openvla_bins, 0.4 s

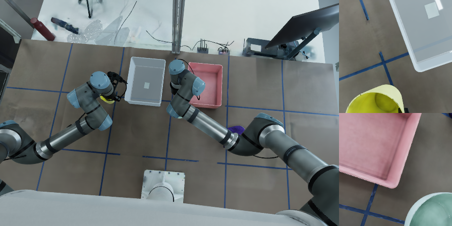R 48 -79 1184, 5 43 90, 23 87 -43, 4. L -337 -87 1140, -11 19 98, 89 45 2, 4. Camera 1313, 0 -24 -97

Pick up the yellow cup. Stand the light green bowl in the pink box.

190 66 145 128 123 110 0 128 128 128 128 128 128 0
